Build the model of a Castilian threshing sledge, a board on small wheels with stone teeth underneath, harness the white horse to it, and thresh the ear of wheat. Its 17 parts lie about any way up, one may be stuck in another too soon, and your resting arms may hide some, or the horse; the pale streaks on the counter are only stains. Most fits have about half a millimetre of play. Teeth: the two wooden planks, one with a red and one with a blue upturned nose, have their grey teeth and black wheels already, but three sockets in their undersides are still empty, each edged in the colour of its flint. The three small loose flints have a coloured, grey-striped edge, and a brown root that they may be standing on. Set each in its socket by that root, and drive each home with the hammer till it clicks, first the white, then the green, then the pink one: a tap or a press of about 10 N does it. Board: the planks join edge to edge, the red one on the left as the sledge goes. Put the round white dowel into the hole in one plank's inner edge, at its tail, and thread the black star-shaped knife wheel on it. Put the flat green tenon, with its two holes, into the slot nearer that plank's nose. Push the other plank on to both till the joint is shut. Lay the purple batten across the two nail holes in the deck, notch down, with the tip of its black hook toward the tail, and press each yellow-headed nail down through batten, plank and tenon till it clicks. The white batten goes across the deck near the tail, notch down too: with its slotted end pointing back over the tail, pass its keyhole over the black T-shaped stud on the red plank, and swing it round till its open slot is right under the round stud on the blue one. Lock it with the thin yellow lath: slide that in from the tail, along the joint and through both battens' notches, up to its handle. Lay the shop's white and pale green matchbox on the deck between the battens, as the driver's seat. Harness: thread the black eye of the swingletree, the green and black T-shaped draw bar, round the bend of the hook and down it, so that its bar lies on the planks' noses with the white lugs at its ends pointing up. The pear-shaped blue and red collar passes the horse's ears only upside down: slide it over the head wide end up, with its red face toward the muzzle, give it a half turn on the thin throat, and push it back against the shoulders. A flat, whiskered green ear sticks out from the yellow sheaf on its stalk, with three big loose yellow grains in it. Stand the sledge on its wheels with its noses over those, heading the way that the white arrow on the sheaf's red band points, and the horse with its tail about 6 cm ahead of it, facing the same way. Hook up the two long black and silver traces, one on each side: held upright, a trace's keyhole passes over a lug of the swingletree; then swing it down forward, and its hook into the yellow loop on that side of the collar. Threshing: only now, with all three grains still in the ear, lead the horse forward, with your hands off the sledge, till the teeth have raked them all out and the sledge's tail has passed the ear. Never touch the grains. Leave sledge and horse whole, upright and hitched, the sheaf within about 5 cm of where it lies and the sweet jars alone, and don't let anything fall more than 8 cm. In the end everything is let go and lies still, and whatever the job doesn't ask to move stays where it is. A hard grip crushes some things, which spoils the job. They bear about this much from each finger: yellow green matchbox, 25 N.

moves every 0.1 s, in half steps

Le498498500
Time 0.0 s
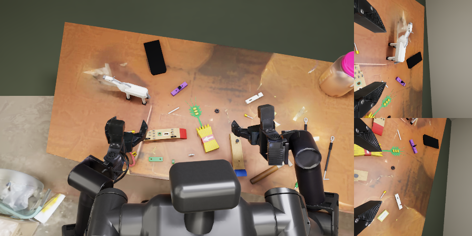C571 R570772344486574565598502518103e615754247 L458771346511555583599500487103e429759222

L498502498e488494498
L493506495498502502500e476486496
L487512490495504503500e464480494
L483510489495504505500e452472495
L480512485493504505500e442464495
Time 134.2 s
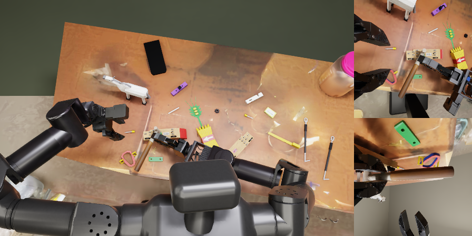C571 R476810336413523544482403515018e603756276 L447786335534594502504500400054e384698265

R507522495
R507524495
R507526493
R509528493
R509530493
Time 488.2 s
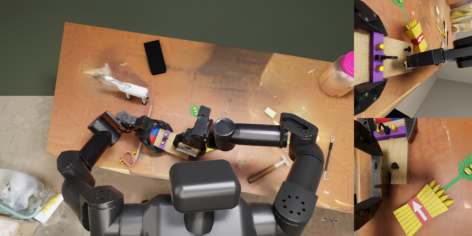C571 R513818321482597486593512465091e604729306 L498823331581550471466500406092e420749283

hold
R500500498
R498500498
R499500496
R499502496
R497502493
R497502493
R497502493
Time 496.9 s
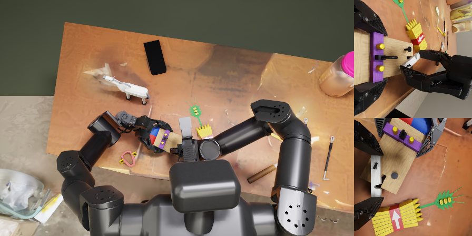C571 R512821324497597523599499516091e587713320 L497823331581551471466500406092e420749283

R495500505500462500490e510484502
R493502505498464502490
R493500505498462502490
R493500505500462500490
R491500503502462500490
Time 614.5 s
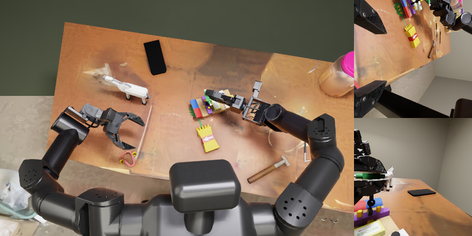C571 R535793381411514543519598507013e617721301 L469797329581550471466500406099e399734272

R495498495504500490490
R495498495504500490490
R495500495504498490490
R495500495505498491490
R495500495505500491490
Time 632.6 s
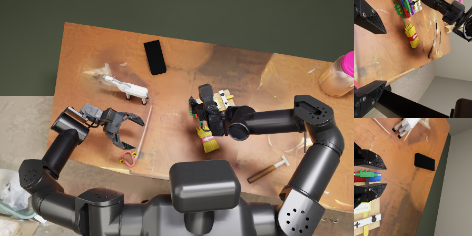C571 R524794376477570567595500532032e609703312 L469797329581550471466500406099e399734272

R528506492502504500500
R528504492
R528506490500504502500
R523504494
R521506493
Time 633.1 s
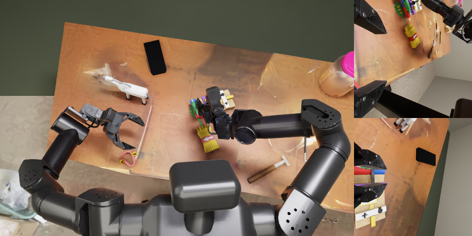C571 R531795374479570569595500530032e614703309 L469797329581550471466500406099e399734272

R526506492502502500500
R530506492
R528506490502504500500
R528504492
R528508490502504502500
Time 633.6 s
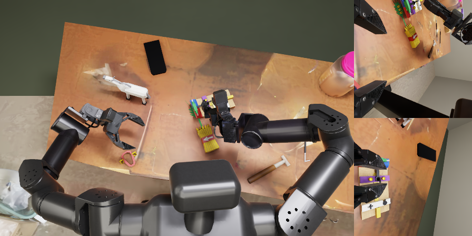C571 R538796372480568571596500527032e619704306 L469797329581550471466500406099e399734272

R523506494
R522508491
R524504492502502500500
R530504492
R528506490500504500500
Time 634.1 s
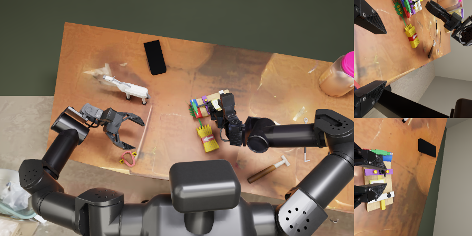C571 R545797371482567572597500525032e623704302 L469797329581550471466500406099e399734272

R528506492
R528504492502504500500
R525504494
R522506491
R524506492502502502500
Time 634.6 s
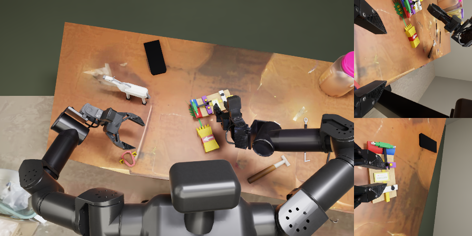C571 R551798369483566573597500523032e627704298 L469797329581550471466500406099e399734272

R528506492
R530508490502504500500
R530506492
R528506490502504500500
R523504494
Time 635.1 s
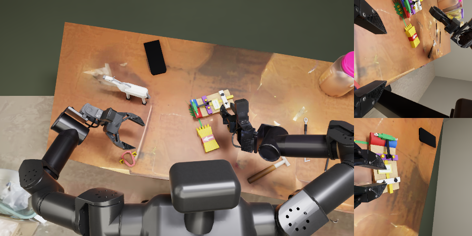C571 R558799367485565575598500520032e631705293 L469797329581550471466500406099e399734272

R522506491
R526506492500502500500
R530506492502504500500
R528504492
R528506490502504500500
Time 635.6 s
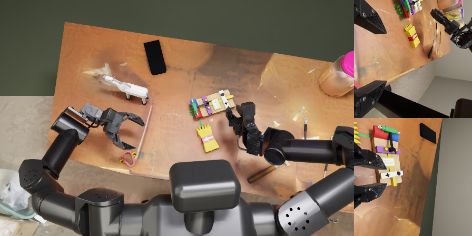C571 R565800366487564576598500517032e634705288 L469797329581550471466500406099e399734272

R528506490
R522506491
R523504494500502500500
R525504494502504500500
R528504492
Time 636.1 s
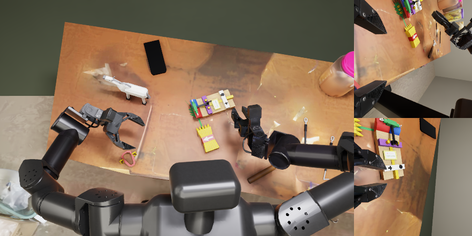C571 R571800364489563577599500515032e636705284 L469797329581550471466500406099e399734272

R530506490502502500500
R531506493502504500500
R531508493e506496489
R523506494
R525502496502504500500
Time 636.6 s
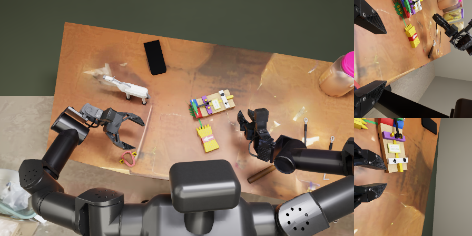C571 R578802362490563577599500513032e639704280 L469797329581550471466500406099e399734272

R527500496
R531506493502504500500
R531506493
R530506492502502498500
R531506493502504498500
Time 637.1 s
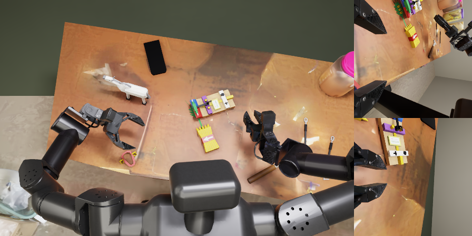C571 R585802361492561579600500510032e641704275 L469797329581550471466500406099e399734272

R525506494
R526504492502502500500
R528504492
R532508491502504500500
R531506493
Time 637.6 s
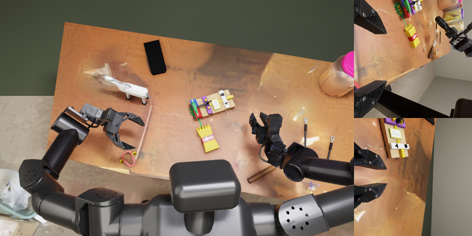C571 R591803359494560580600500508032e642704272 L469797329581550471466500406099e399734272

R530506490500504498500
R531506493
R523504495502502500500
R525504494
R528506490502502500500
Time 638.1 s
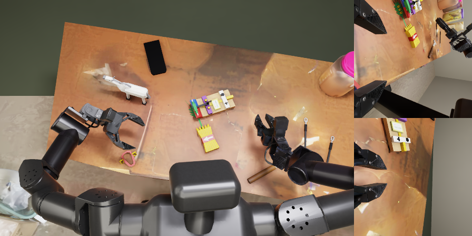C571 R598804357496559581600500505032e643704268 L469797329581550471466500406099e399734272

R532506491502504498500
R532506491
R530506492502504500500
R531506493
R524506492
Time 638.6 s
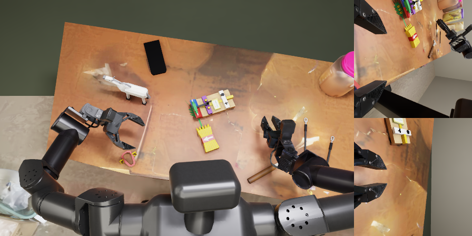C571 R605805356498558582600500503032e644704265 L469797329581550471466500406099e399734272

R528504492502502498500
R527504494502504498500
R530508490
R530506490502502500500
R534506491502504500500
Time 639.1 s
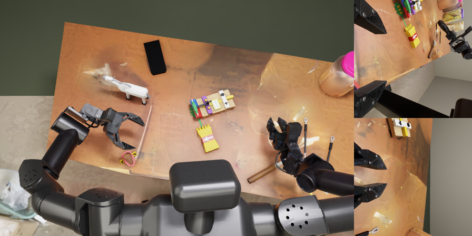C571 R612806354500556583600500500032e644704262 L469797329581550471466500406099e399734272

R532508491
R526506492500504500500
R528504492
R528506492502502498500
R534506491502504498500
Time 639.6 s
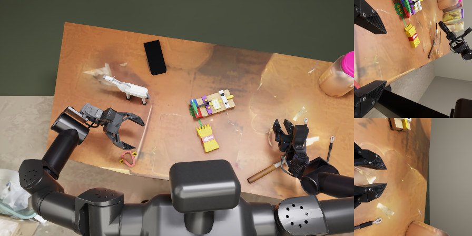C571 R619807353502555583600500497032e645704260 L469797329581550471466500406099e399734272

R528508490
R528506492502504500500
R532506491
R524508490
R524504492500502498500
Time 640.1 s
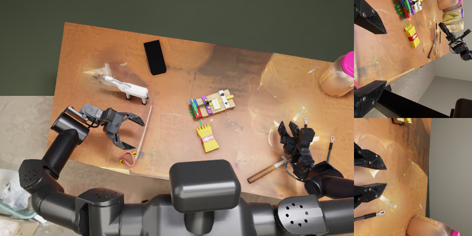C571 R625808351504554584600500495032e645704259 L469797329581550471466500406099e399734272

R530504492502504498500
R532506491
R530508490500502500500
R530506492502504500500
R530506490
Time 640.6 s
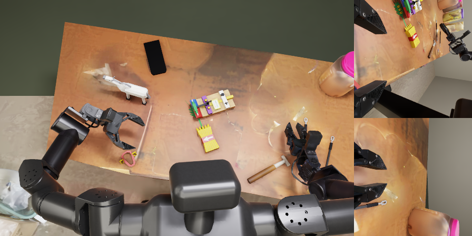C571 R633809349507553585600500492032e645705258 L469797329581550471466500406099e399734272

R522508491500502498500
R523506494
R524506492502502500500
R528506492
R526508490500502498500
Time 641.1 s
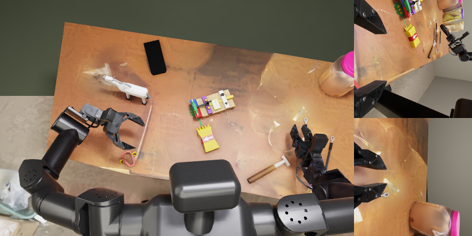C571 R640810347509551585599500490032e645705258 L469797329581550471466500406099e399734272

R526506492
R521508493500502500500
R521506495
R511504496502500500500
R511502496
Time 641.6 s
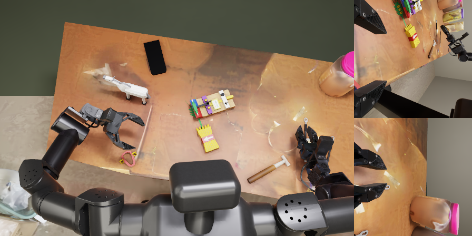C571 R645810346510550586599500488032e645706259 L469797329581550471466500406099e399734272

R511506494500502500500
R515506496
R510504498
R510504498
R513502496
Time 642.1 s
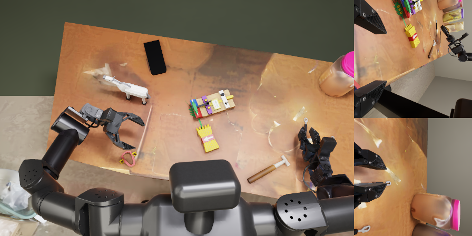C571 R649811345511550586599500487032e645706259 L469797329581550471466500406099e399734272

R511502496500502498500
R509502497
R507504497
R506504499
R506504499
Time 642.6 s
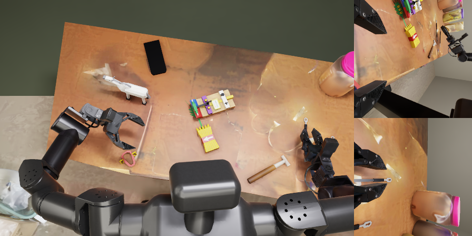C571 R651812344513550586599500485032e644707259 L469797329581550471466500406099e399734272

R504502499
R504502499502500500500
R507502497
R503504496
R504504499
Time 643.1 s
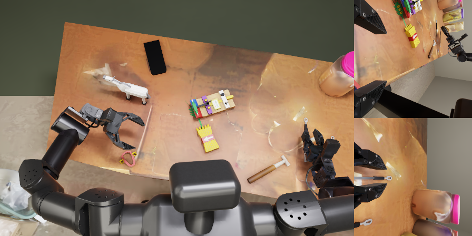C571 R653812344513549586599500485032e644707260 L469797329581550471466500406099e399734272

R506502499
R506502499
R506502499500502500500
hold
hold
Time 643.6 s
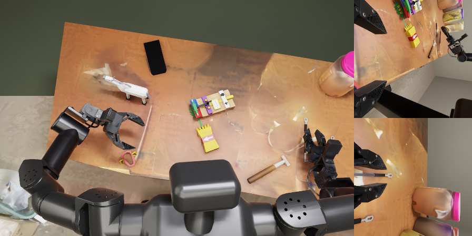C571 R655812343514550586599500484032e644708260 L469797329581550471466500406099e399734272

R496500501
R496500501
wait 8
L491500529506500513500
L483500558510498526500
L490488551509498518500
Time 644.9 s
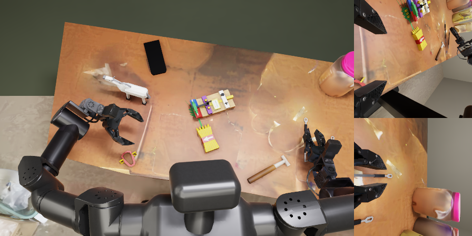C571 R654812343514550586599500484032e644708260 L466798335576560473467499406099e399733275

L490488551509500520500
L482498562510500528500
L492488551509500518500
L494488552509500518500
L484496562510500528500
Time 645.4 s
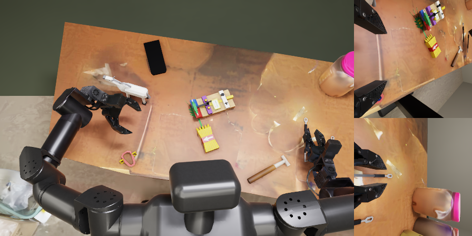C571 R654812343514550586599500484032e644708260 L462798348561576478468499405099e401730282

L494490550509500518500
L494488552509500518500
L482498562510500528500
L494490550509500518500
L494488550509500518500
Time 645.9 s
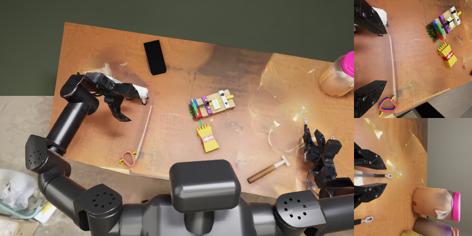C571 R654812343514550586599500484032e644708260 L458797361546588485468500405099e405728290

L480496562510498528500
L494490550507500519500
L494490550507500519500
L482496564510498528500
L495492548507500517500
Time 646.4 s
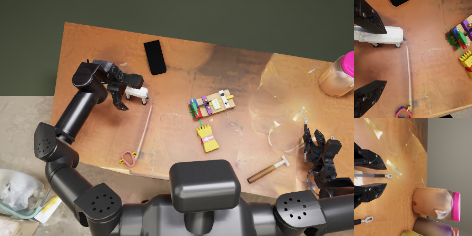C571 R654812343514550586599500484032e644708260 L454797373527596491470499405099e411726297

L495490544506500515500e523476534
L484496548507500521500e527474537
L488490553509500522500
L497492532506500511500
L496496524505500509500
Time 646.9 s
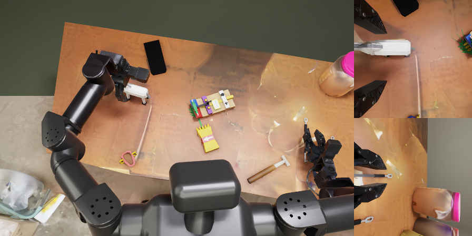C571 R654812343514550586599500484032e644708260 L452796383513599496469500405099e416722304

L492498525504500513500
L496496526502500510500
L499494522503500509500
L495496517503498507500
L498496516503500507500
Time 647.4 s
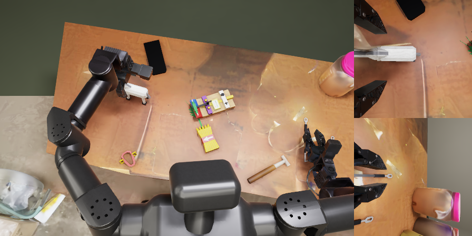C571 R654812343514550586599500484032e644708260 L450796388504600499470500405099e421720308

L496498516503500507500
L498498516503500507500
L496498514e508486511
L499498508e505486509
L495494505
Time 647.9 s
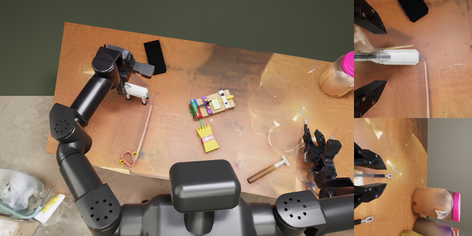C571 R654812343514550586599500484032e644708260 L450796391500600500470500405099e422719310

L498496502
hold
hold
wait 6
L506520499500500500469
L510538498500500500469
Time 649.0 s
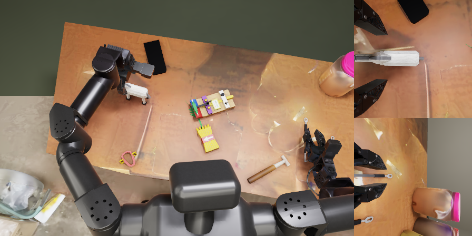C571 R654812343514550586599500484032e644708260 L450797392500600501470501405088e423719310

L509534493498500502473
L509532493498500502487
L509532495
L507534493
L505528493
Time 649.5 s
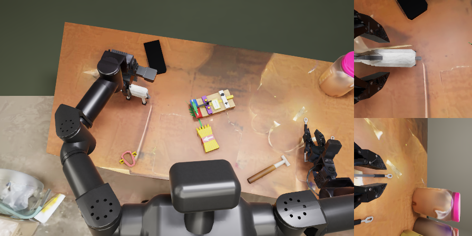C571 R654812343514550586599500484032e644708260 L451804391500600501471501404068e425721310

L505522497
L503520496
L503518496
L503518496
L503520496
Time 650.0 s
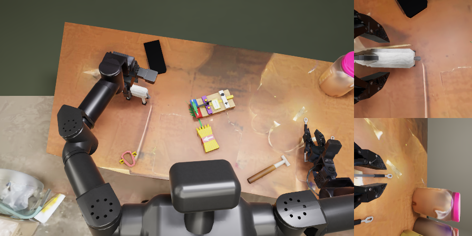C571 R654812343514550586599500484032e644708260 L452808391500600501471501404068e427723310

L501520496
L501514496498502500460
L503508496498502500460
L502504498500500500460
L502504498500500500460
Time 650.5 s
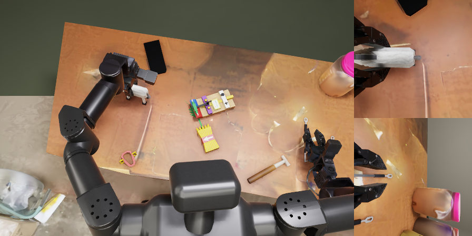C571 R654812343514550586599500484032e644708260 L452809391500600500470500405042e428723311

L502504498500500500460
L502504498500500500460
L502504498500500500460
L502504498
L500504498
L500504498
L500504498
L500504498
L500504498
L502502498
hold
L500472498
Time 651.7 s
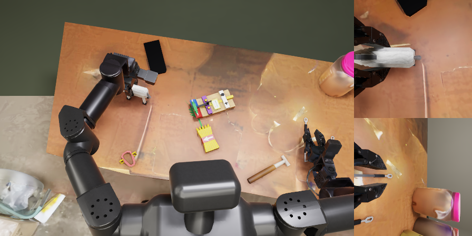C571 R654812343514550586599500484032e644708260 L452809391500600501470501404042e427723310

L500440498
L499416506
L500406516
L500438512
L498472510
